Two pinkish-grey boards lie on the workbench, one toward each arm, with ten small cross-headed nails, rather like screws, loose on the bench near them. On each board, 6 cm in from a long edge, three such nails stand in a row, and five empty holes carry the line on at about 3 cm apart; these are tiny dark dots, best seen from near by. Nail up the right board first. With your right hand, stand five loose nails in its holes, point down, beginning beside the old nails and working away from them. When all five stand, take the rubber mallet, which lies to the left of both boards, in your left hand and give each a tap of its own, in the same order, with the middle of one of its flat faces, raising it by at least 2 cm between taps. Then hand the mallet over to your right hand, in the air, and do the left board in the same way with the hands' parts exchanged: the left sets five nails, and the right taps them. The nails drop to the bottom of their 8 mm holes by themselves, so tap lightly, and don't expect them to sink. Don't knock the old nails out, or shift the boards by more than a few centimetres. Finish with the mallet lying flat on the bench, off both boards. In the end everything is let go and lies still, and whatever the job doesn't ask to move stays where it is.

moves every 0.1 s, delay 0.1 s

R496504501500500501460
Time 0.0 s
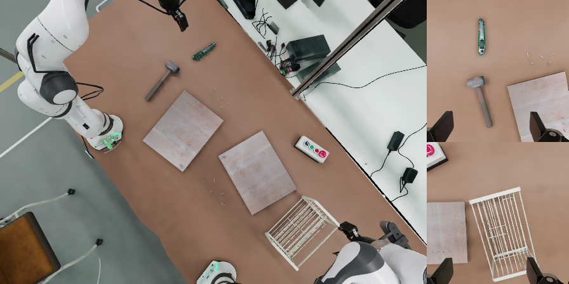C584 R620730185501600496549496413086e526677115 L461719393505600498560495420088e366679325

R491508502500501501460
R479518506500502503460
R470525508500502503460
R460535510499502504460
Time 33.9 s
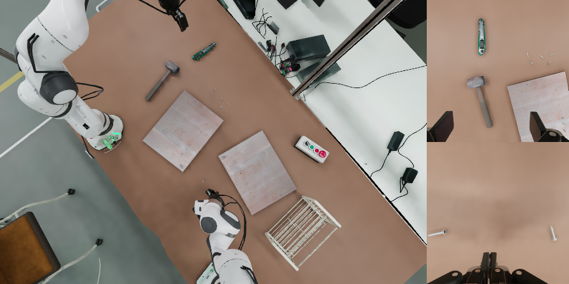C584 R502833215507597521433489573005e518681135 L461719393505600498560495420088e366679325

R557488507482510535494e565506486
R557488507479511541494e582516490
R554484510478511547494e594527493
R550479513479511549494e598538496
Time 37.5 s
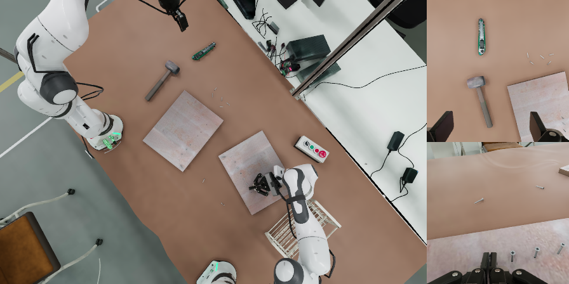C584 R548836221421554471467502594010e574730147 L461719393505600498560495420088e366679325

R500500500500500500509
hold
R500494500
R500488500
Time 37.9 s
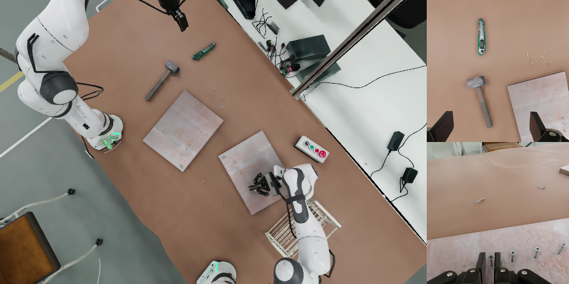C584 R548835221421554471467502594014e573728146 L461719393505600498560495420088e366679325

R498479498499501497500
R495476496498501494500
R486483492495503485500
R479492489493505479500
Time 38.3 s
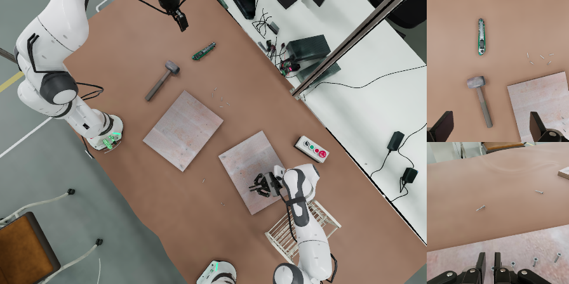C584 R547828220426561471470510595014e568718144 L461719393505600498560495420088e366679325

R472500483492507472500
R472501482492509469500
R473504482494509468500
R472505482494510469500
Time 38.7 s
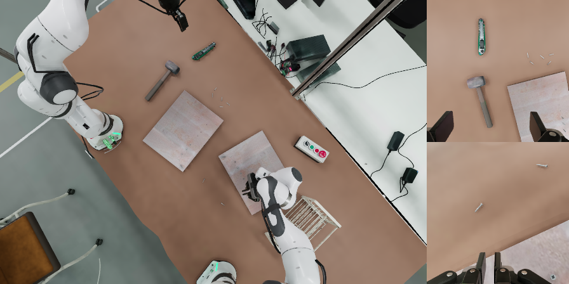C584 R535827214454583469491530595014e551698141 L461719393505600498560495420088e366679325

R474507482496511468500
R476507483497511468500
R476507483499512468500
R476508484500512469500
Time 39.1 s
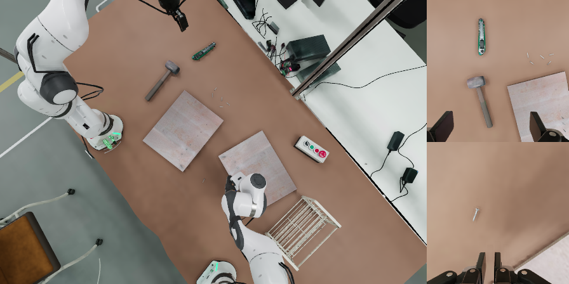C584 R522830206495595469527531591014e529686140 L461719393505600498560495420088e366679325

R477510484502512469500
R477510484503512468500
R479512486504511471500
R481513488505510473500
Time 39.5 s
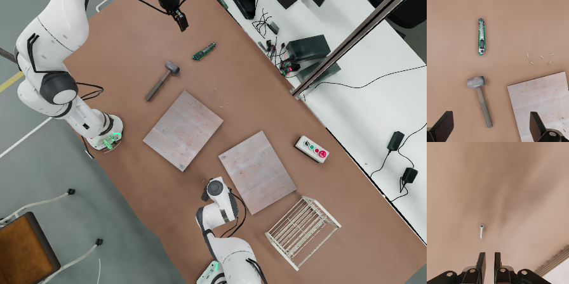C584 R513833200527592470549513586014e519685142 L461719393505600498560495420088e366679325

R488518493504506483500
R495520498502503490500
R503516500501502496500
R502512501
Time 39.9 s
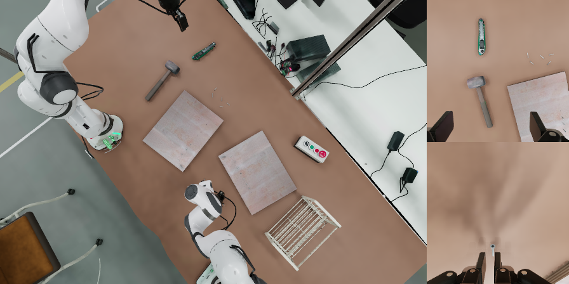C584 R509841198541586471556501583014e516689149 L461719393505600498560495420088e366679325

R500505501
R500504501
R500504501
R500504501
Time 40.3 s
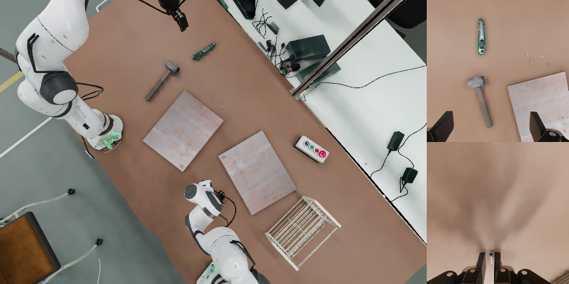C584 R509843198541586472556500583014e516691151 L461719393505600498560495420088e366679325

R501502500
R501502500
R501502500
R501502500
R501502500
R500502500
R500502500
R500502500
R501501500
R501500500
R501500500500500500485
R501500500500500500485
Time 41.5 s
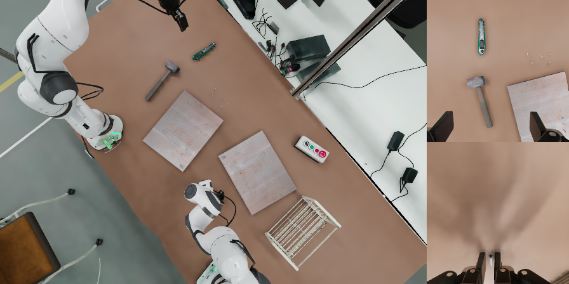C584 R509843198542586472556500583011e516691152 L461719393505600498560495420088e366679325

R500500500500500500488
R499500501500500500495
R499500500500500500495
R500500500500500500495
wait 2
R500495500
R500489500
R505482501499498505495
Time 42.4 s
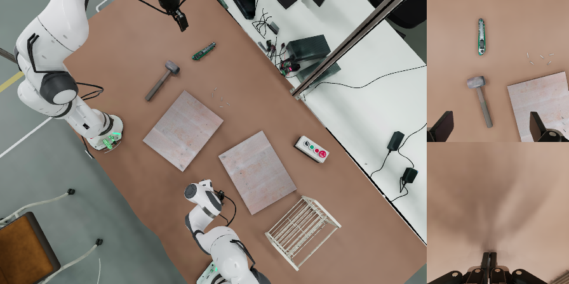C584 R509841199542586472556500583005e517690149 L461719393505600498560495420088e366679325

R509478502498496510494
R518481505497494518494
R522486507496491524494
R525490508496489528494
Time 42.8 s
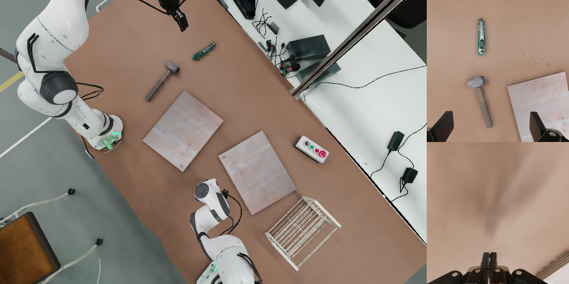C584 R516834201523593471545516588005e520685142 L461719393505600498560495420088e366679325

R526491509497488530494
R523491510499488530494
R524491512500488531494
R525493511501488531494
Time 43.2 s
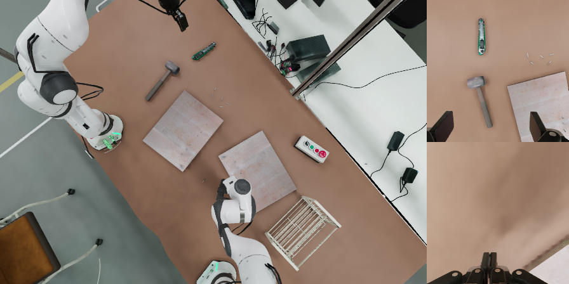C584 R527831205488595470518532593005e532686138 L461719393505600498560495420088e366679325

R525494513502489531494
R524494513504489530494
R524493513506489530494
R525494513507490530494
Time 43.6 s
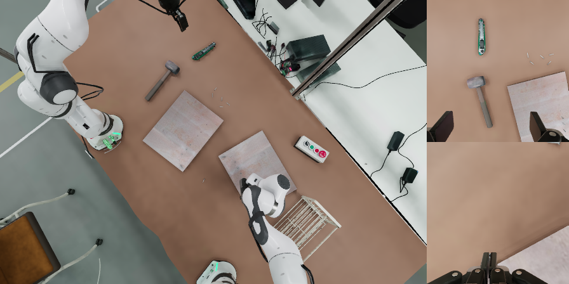C584 R539829210448580471484525596005e554699139 L461719393505600498560495420088e366679325

R526494513508491530494
R524497513508493527494
R521498512508494524494
R514502509506495517494
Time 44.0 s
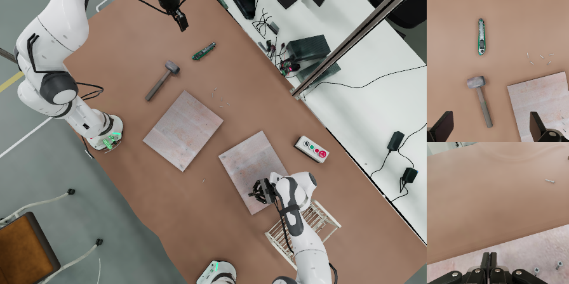C584 R549829214424559473469504595005e569715140 L461719393505600498560495420088e366679325

R511505507504497511494
R505508504502498505494
R503508502
R500505501
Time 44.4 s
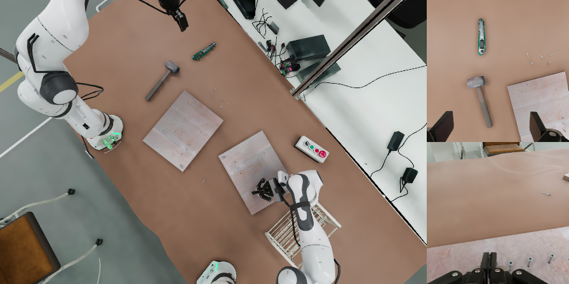C584 R551832215420554473467500595005e574724142 L461719393505600498560495420088e366679325

hold
R501498500
R501498500
R501498500
hold
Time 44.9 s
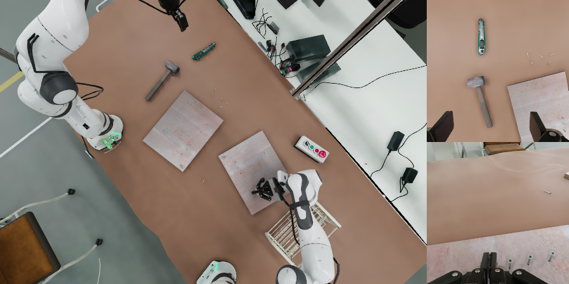C584 R551832215421554472467500594005e574725142 L461719393505600498560495420088e366679325

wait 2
R501502500
R501503500
R501506501
R500507501
R500508502
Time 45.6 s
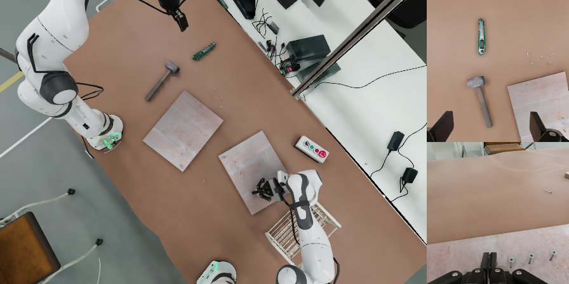C584 R551834215420554473467500594005e574725143 L461719393505600498560495420088e366679325

R501507501
R500506501
R499506500
R499504500
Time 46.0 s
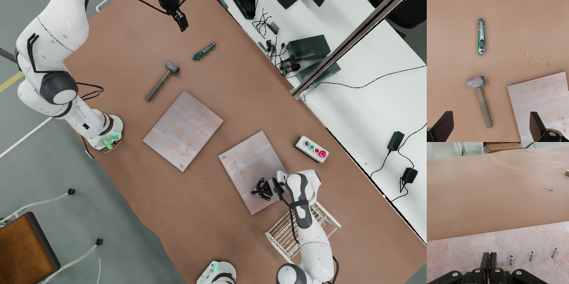C584 R551836215421554473467500594005e575726143 L461719393505600498560495420088e366679325

R500502500
hold
hold
R500501500500500500514
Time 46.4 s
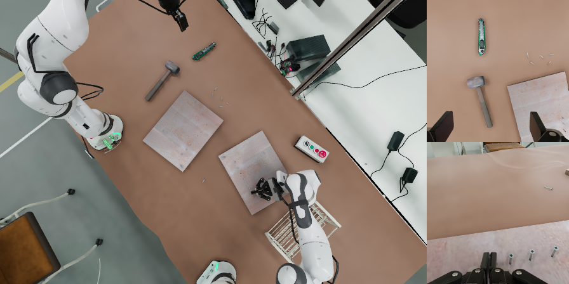C584 R551836215421554473467500594005e575726143 L461719393505600498560495420088e366679325

R500501500500500500510
R500501500500500500509
hold
R500493501
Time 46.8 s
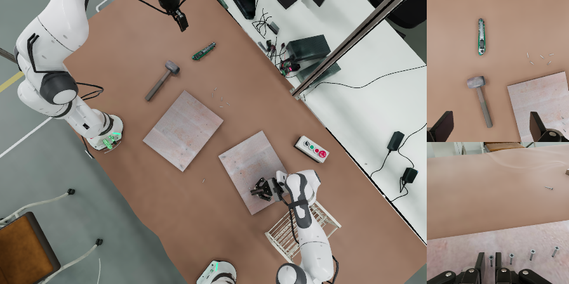C584 R551836215421554472467500594014e574726143 L461719393505600498560495420088e366679325

R500487501
R496480501497502498500
R492478501494504496500
R482484503487508491500
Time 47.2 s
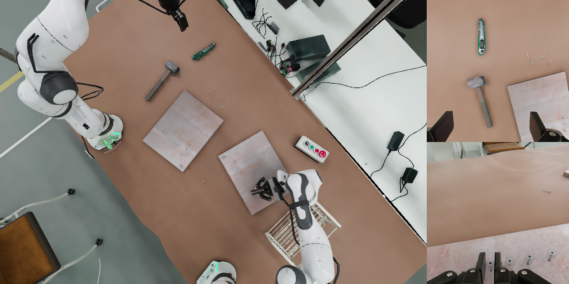C584 R550830215422555472469505595014e572721143 L461719393505600498560495420088e366679325

R475490506482512487500
R468497508479514483500
R467499508477516482500
R468500507478517482500
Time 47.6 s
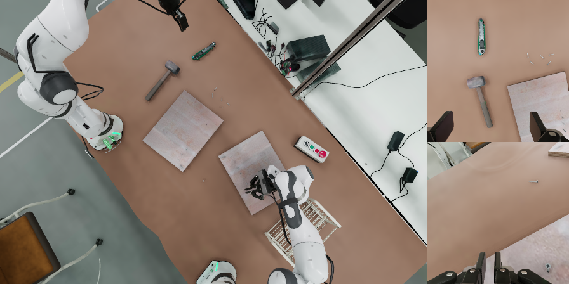C584 R536827219431565468499543590014e562711147 L461719393505600498560495420088e366679325

R469502507479518481500
R469503507480519480500
R468502507480519481500
R468502507481520481500
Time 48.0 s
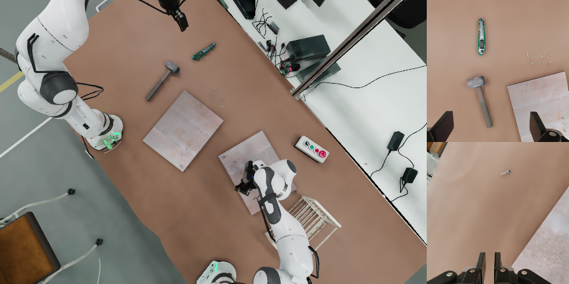C584 R523828222441573464537563568014e550705152 L461719393505600498560495420088e366679325

R470503508482521480500
R469504508483521480500
R469504507483521480500
R470505507484522480500
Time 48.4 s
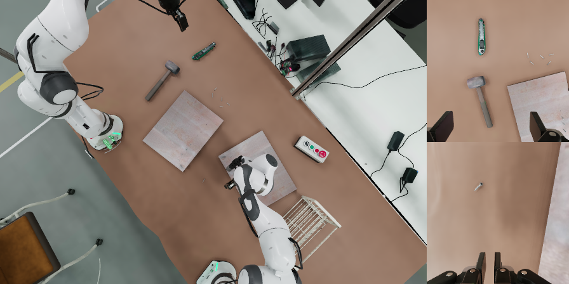C584 R511830225451578461569562537014e540703156 L461719393505600498560495420088e366679325

R471504508485522479500
R470504508486522478500
R470505508487522478500
R471507508488523478500
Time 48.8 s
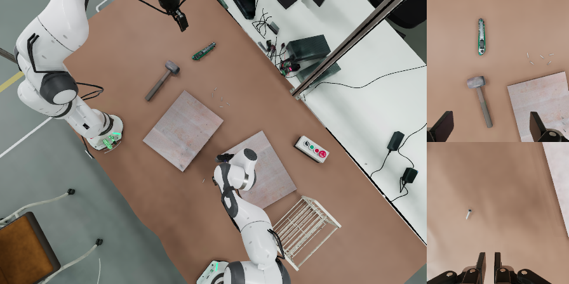C584 R498832228463583458592539498014e529703161 L461719393505600498560495420088e366679325

R472507509489523478500
R473510509490521480500
R475512508491519482500
R484515505494514487500
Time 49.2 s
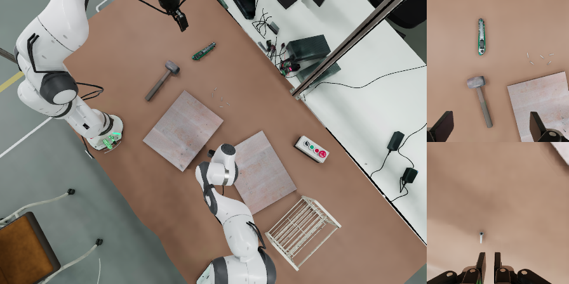C584 R485836231475586455593508463014e519705166 L461719393505600498560495420088e366679325

R491517504497509492500
R497515502499504496500
R500512502
R501506502
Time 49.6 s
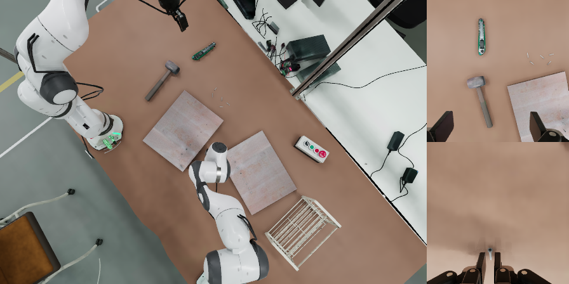C584 R483842232478586455590500457014e516709169 L461719393505600498560495420088e366679325

R501503501
R501503500
R500503500
R500503501
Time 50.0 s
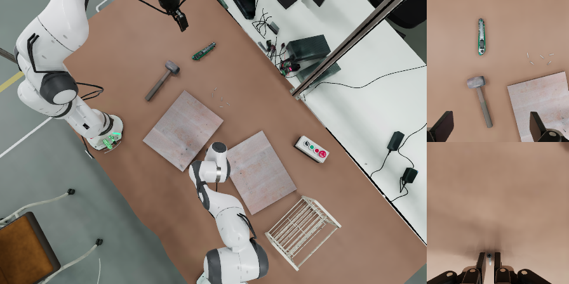C584 R483843232478586454590500457014e516710170 L461719393505600498560495420088e366679325

R500502501
R500502501
R500502501
R500502501
R500502501
R500502501
R500502501
R499501500
R499500500
R499500500500501500485
R500500500500501500485
R500500500500500500488
R500500500500500500495
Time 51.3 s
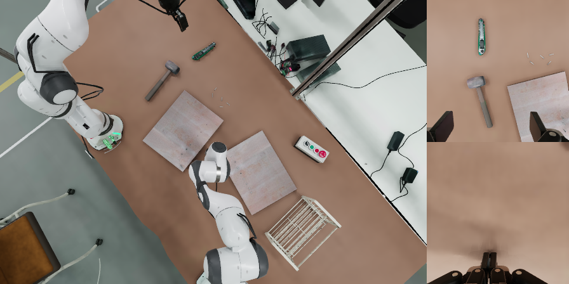C584 R483843232478586455590500456005e516710170 L461719393505600498560495420088e366679325

R500500500500500500495
R500500500500500500495
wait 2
R500494500
R501488499
R507481497501494505495
R513479494503489510495
R523484492505484516495
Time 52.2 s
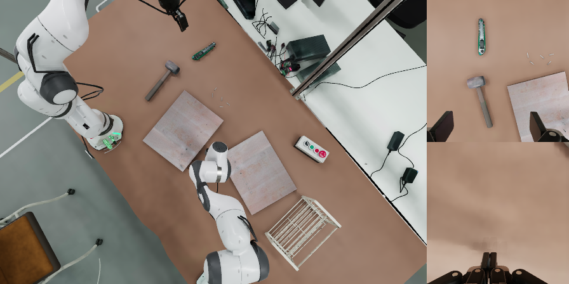C584 R486837231477586455593507465005e518707167 L461719393505600498560495420088e366679325

R528487489507479519495
R530490488508477521495
R530490489509477522495
R529492489509477522495
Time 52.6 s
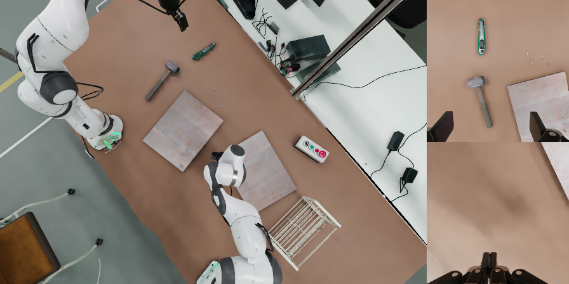C584 R500833227465582455591541505005e530704162 L461719393505600498560495420088e366679325

R530493489510477522495
R529494489512477522495
R530494490512478522494
R530494489513478522495
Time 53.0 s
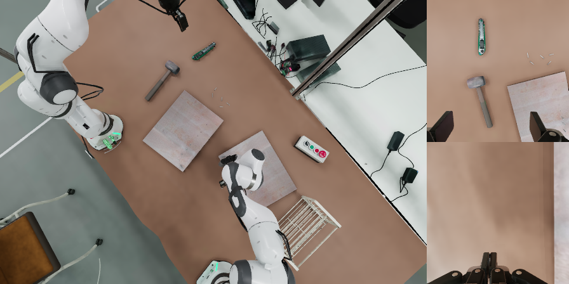C584 R512831223456578456569561538005e539704159 L461719393505600498560495420088e366679325

R530495490514478521494
R531495490515479521494
R531495490515479521494
R532495491515480522494
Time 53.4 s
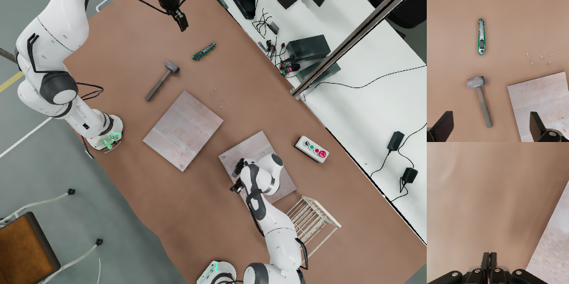C584 R525829218446572457530565570005e550707154 L461719393505600498560495420088e366679325

R531496491516480521494
R531496491517481521494
R531496491518481521494
R532497491519482521494
